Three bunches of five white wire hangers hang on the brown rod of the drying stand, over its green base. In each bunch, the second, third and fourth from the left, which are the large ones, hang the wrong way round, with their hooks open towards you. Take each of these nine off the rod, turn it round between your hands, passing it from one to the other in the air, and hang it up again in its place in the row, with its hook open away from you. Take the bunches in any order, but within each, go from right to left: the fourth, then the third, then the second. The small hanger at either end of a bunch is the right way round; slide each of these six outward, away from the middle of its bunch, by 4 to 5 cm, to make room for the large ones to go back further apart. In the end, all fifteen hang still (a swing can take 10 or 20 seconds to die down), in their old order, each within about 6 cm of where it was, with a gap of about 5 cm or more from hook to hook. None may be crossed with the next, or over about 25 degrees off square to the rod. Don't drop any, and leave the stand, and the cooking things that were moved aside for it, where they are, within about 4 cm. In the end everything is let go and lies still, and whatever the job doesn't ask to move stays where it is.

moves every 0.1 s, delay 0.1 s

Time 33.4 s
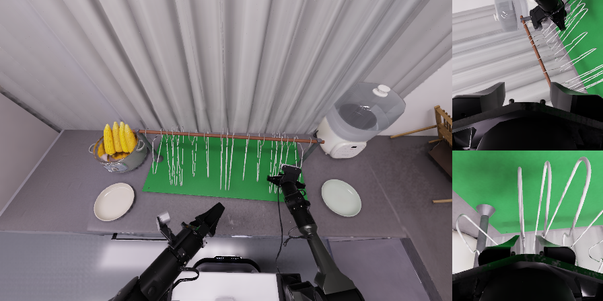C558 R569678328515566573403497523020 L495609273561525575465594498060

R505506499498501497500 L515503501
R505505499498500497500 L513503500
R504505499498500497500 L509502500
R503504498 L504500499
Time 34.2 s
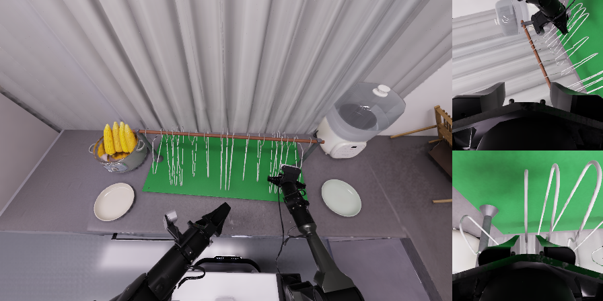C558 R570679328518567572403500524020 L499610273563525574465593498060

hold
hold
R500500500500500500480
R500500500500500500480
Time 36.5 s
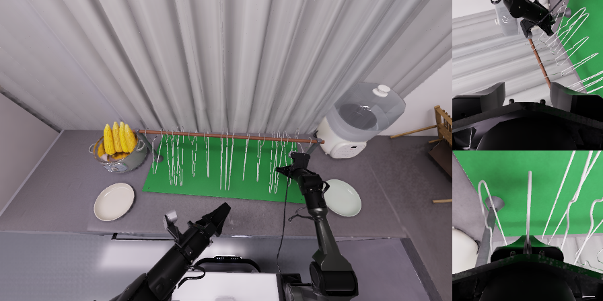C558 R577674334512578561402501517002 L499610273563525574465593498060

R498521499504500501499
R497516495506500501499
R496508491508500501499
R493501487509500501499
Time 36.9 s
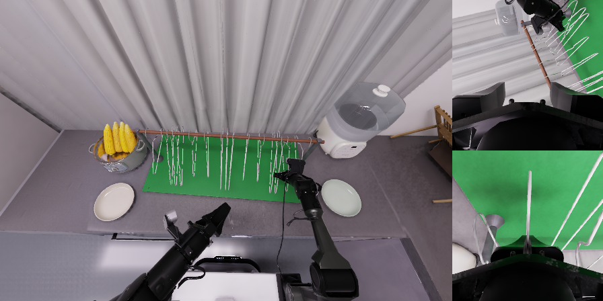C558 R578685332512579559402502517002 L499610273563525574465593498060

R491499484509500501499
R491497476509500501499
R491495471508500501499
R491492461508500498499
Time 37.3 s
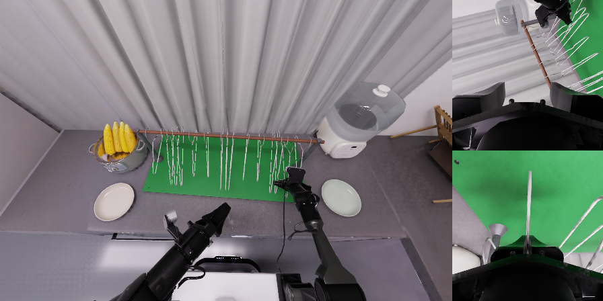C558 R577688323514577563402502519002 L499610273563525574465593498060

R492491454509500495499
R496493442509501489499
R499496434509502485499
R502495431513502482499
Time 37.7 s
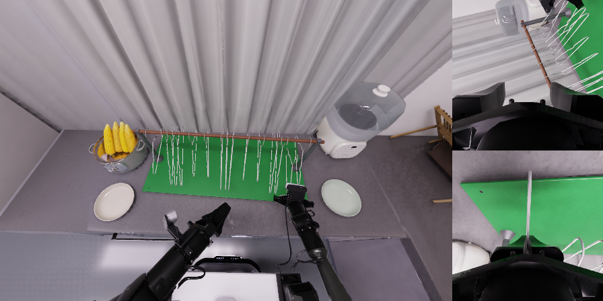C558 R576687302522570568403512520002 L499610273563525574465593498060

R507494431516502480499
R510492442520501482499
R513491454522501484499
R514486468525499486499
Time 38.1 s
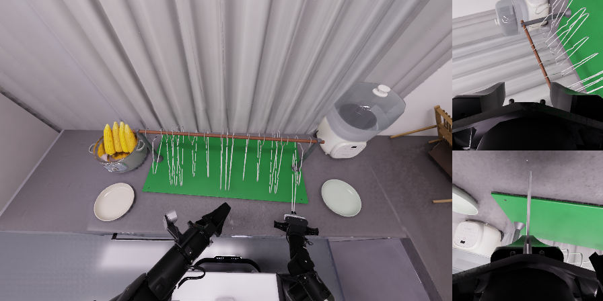C558 R575685281529550582405522520002 L499610273563525574465593498060

R515480477527498487499
R512469488527497485499
R509460495526497483499
R500448503522496477499
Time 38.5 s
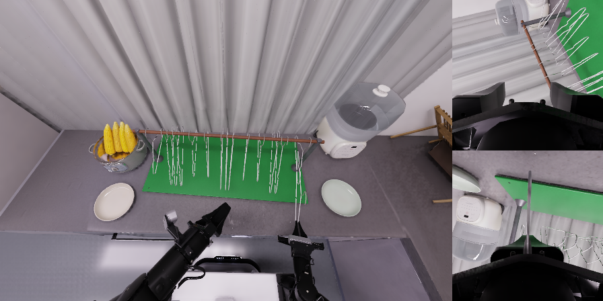C558 R575681274523527593404522517002 L499610273563525574465593498060

R494440507519496473499
R487434512513496466499
R481430515510495462499
R472433518505492459499
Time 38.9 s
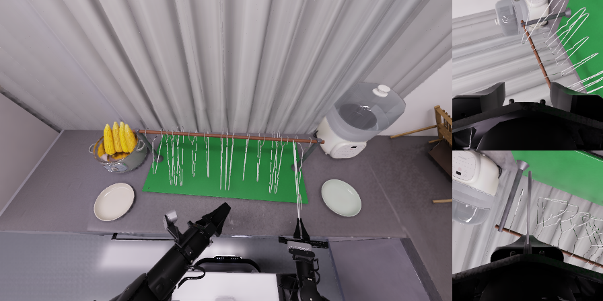C558 R572665276516508598408539511002 L499610273563525574465593498060

R465439519501489457499
R460441521501487457499
R458442523503487458499
R461448524505489462499
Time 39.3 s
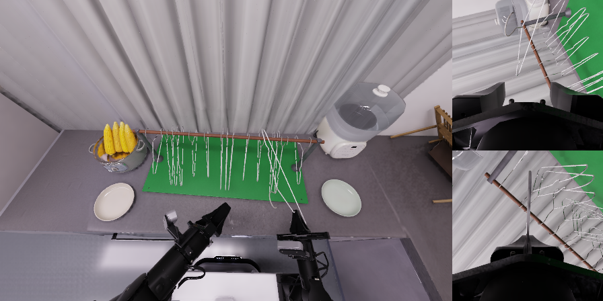C558 R558642280497499600433574499002 L499610273563525574465593498060

R463453524506490465499
R471466521505493473499
R478475518504496479499
R487487515502499487499
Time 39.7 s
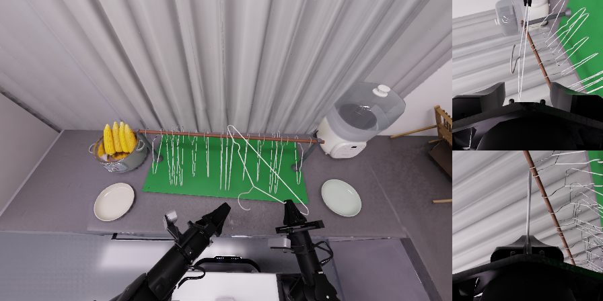C558 R549629284483493598459591499002 L499610273563525574465593498060

R492493512501500491499
R496498510500501495499
R498500510499502497499
R499501510499503499499
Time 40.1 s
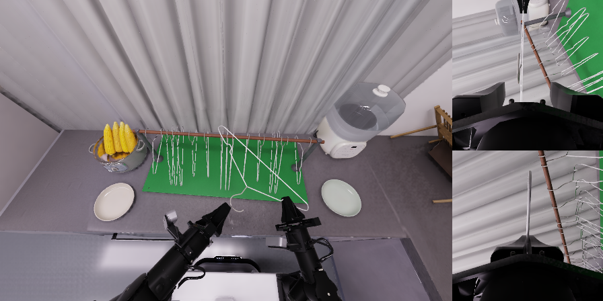C558 R547626285480492598465594501002 L499610273563525574465593498060

R499502510498503499499
R499502509498503499499
R500502509498503499499
R501502507499503499499
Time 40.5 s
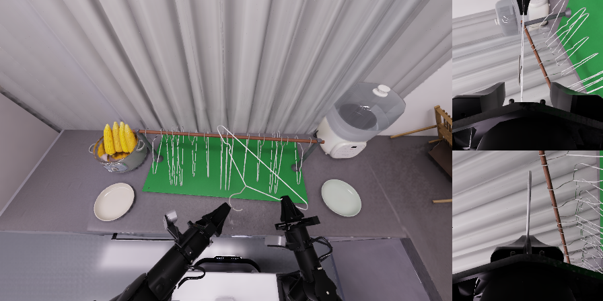C558 R546626286481492598466594501002 L499610273563525574465593498060

R502501504
R502500502
hold
hold
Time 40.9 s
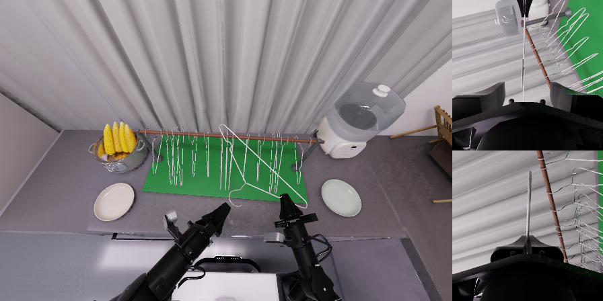C558 R547627288483494598467594500002 L499610273563525574465593498060

hold
hold
hold
hold
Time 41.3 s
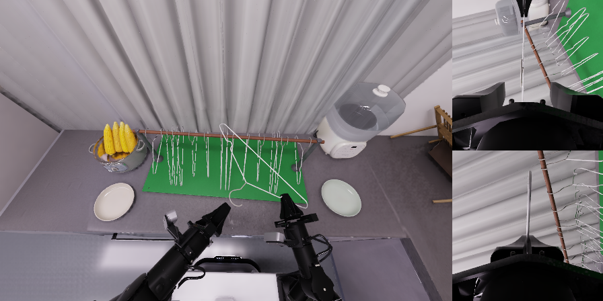C558 R547627288483493598466594501002 L499610273563525574465594498060

hold
L502500502
L503500504
L509499511502499500500
L515500519503498500500
L522504527503499501500
L525507532503499501500
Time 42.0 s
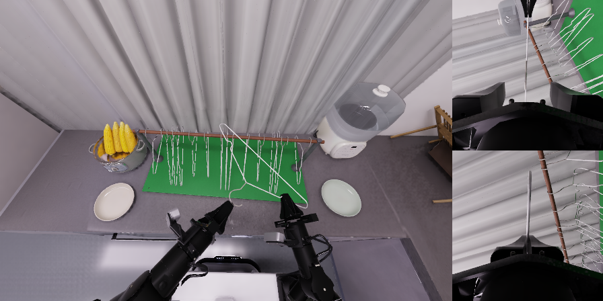C558 R547627288483493598466594501002 L501610275563523574466594500060

L523507531
L521507527
L515504519501500499466
L509501513501500499466
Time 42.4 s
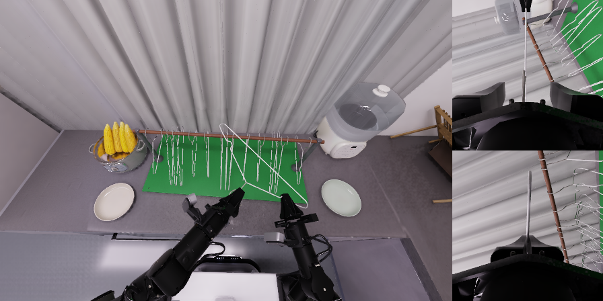C558 R547627288483493598466594501002 L510613285562524575464593501047

L503498508501500499460
L500496504501500499471
L498495502500500499485
L499498502
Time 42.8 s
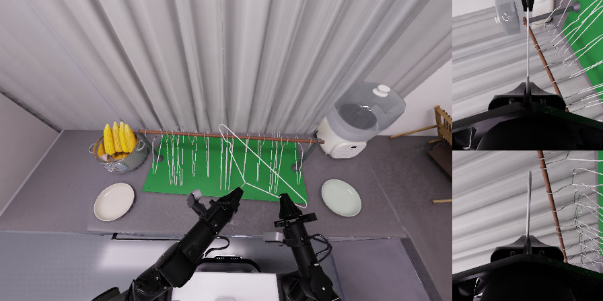C558 R546627288483494598467594500002 L511613287562523575464593502002

L498498502
L498499501
L498499501
L498499501
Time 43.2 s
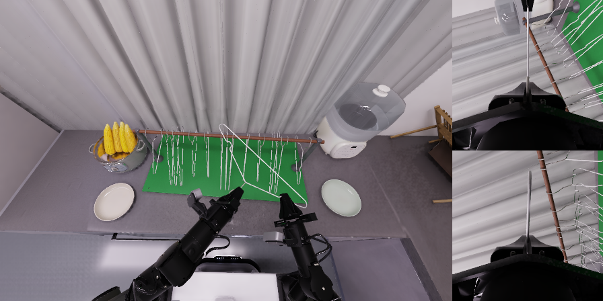C558 R546627288483494598467594500002 L511613287562523575464593501002

L498499501
L498499501
L499499500
L499498500
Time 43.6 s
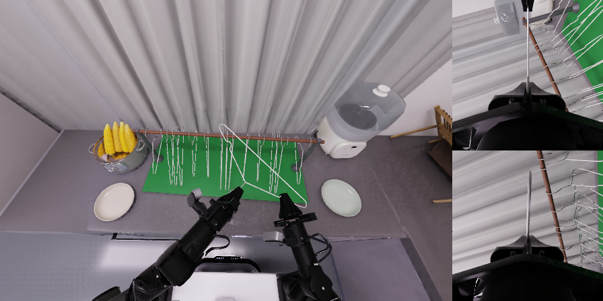C558 R546627288483494598467594500002 L511613287562523574464593501002

L499498500
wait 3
R499500500500500500540
R499500500500500500540
R500500499500500500540
R501500498500500500528
R500499493500501500514
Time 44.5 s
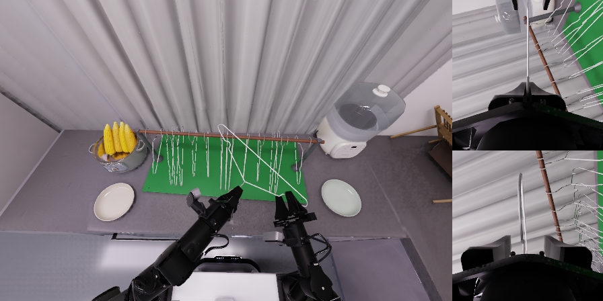C558 R546627288483494598467594500055 L511613287562523575466594500002

R499499489500501500505
R500499484
R503497481
R503498480
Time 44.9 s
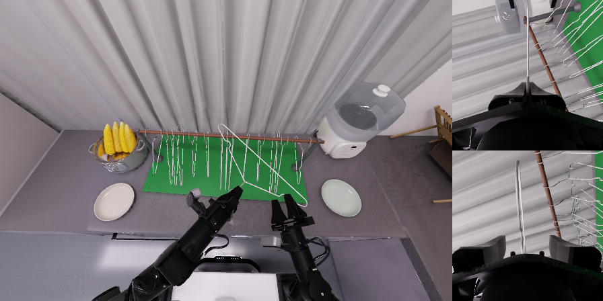C558 R543627283481495598465594498059 L511613287562523575465594500002

R503498481501502498500
R504498485501503498500
R504497488502503497500
R504497492502503497500 L500501501506501507499
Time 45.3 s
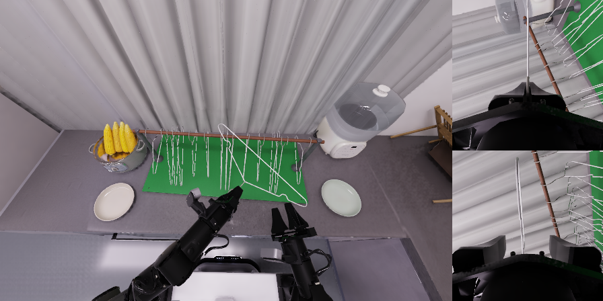C558 R542627278481496598465594497059 L511613287562523575465594501002

R505496495503502497500 L499501501512502514499
R505495498503502497500 L499501501524506528499
R504495499504502497500 L499501501533509540499
R504495500504502497500 L500501501542511551499
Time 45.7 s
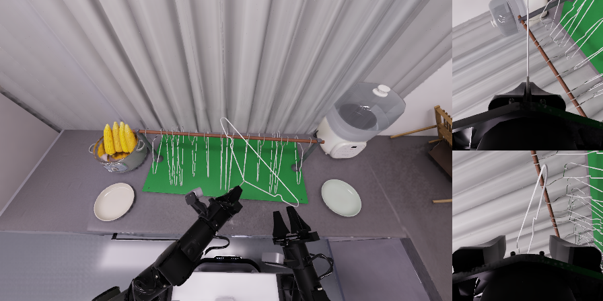C558 R544627276482496598464593497059 L510613288561523576443580522002

R502496500503502497500 L500500500547513556499
R502496500503501497500 L500500500548513558499
R501497500502501498500 L500500500549513559499
R500499501 L500499500549513559499
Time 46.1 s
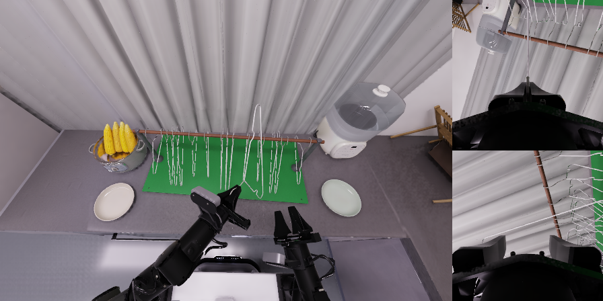C558 R544626276483495598465594499059 L510612288560522577420522556002

R500500500 L501499500550513560499
L501499499550514560499
L502500499549514559499
L502500499548513558499
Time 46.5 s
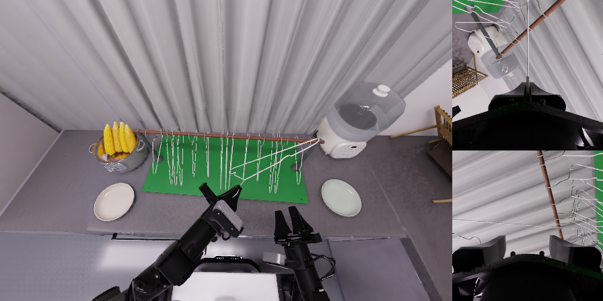C558 R544625276483494598465594500059 L510611288560520578446439557002

L503500498547513557499
L503501498542512551499
L502501498538511546499
R500500502 L502501498528508534499
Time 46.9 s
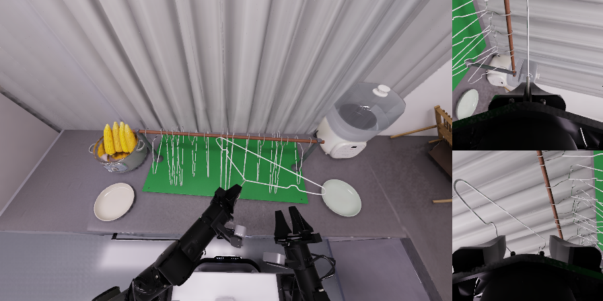C558 R544626276483494598466594500059 L511611288560518577506402518002

R500500503501501499500 L502501498519506523499
R500498506 L502501499509503511499
R499497509502501499500 L502501499503502504499
R499496514 L501501499
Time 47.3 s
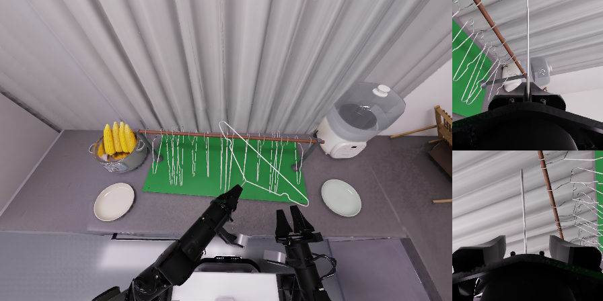C558 R546625277486493599466594502059 L511611288561518577534406495002

R499496518502500499500 L501501499
R499497521 L502501498498500498499
R499498521 L502501498498500497499
R499498519500497502500 L501501499498500497499
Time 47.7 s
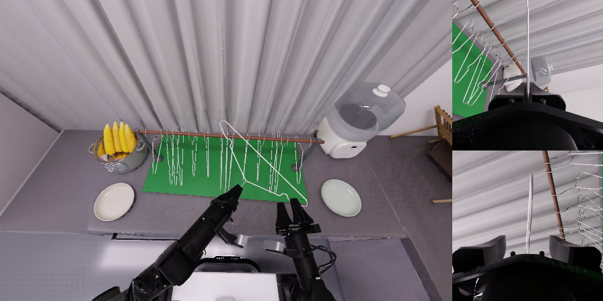C558 R547625284487491599469595505059 L511611288561518577534406495002

R499498516500497502500 L501501499
R499497511500498503500
R500496507500498504500 L500497498
R501495503499499504460 L500497498
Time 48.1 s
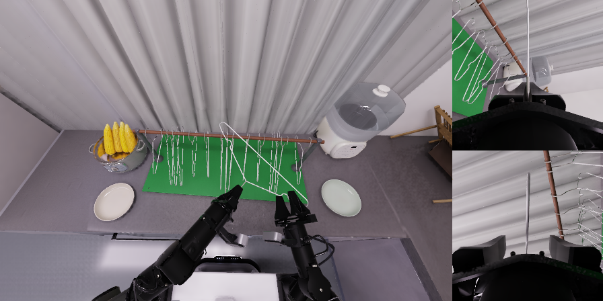C558 R547626288486491599471596504059 L511612288561519577533406496002

R501494501499499505460 L500498499
R501494500500499505460 L500498499
R501495500500500505474
R501495499499500505488
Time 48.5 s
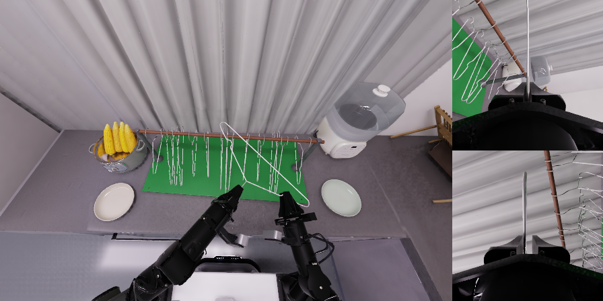C558 R547626289485491598470595505003 L511612288561519577533406496002

R500496499499499503500 L499498499
R500498500
hold
hold
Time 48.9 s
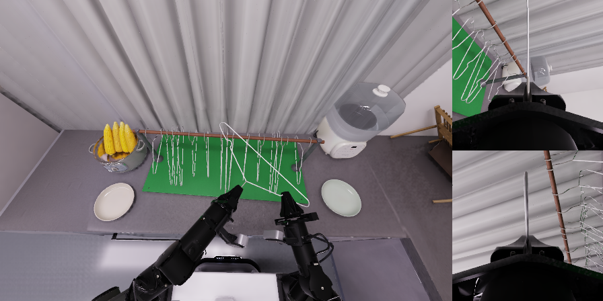C558 R547625289485491598468595504002 L511612287561518577532405497002

hold
hold
hold
L500499499500500501540
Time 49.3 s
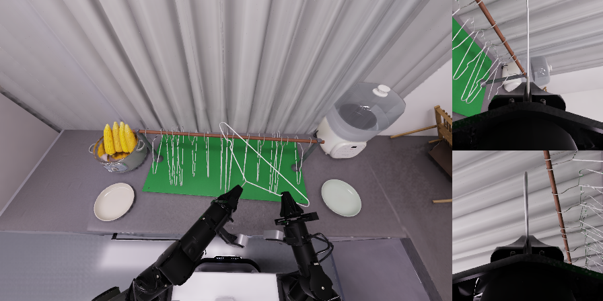C558 R547625289485491598468595504002 L511612287561518577532405497002

L500499499500500501540
L499499498500500500540
L497500498499500500528
L491500492499499500514
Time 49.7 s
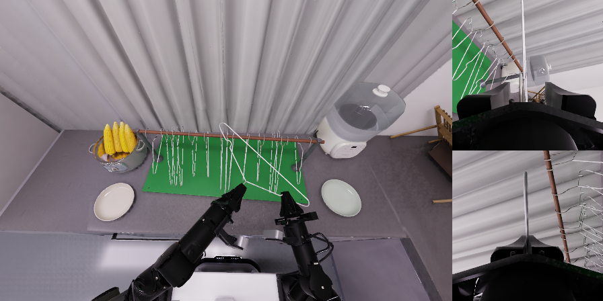C558 R547625289485492598469595503002 L511611286562517577533406494050

L487501486498499500505
R503502499500501503499 L482502480497499500500
R506505498499502505499 L479504478496499501500
R511514495497504510499 L480506480496498502500
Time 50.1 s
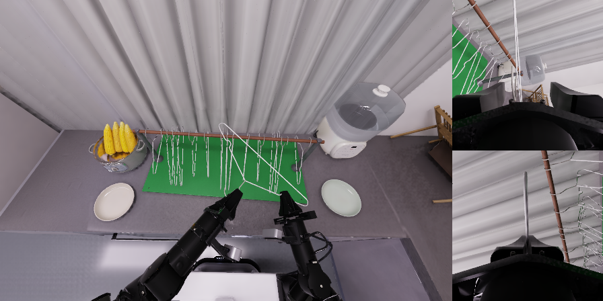C558 R546626289485492599467594502002 L507607280563514576531405492060

R516521492496506513499 L482508483496498502500
R524532487495508521499 L489511490496498502500
R530539484495510527499 L494513496496498503500
R535547480496511535499 L499514501496498503500
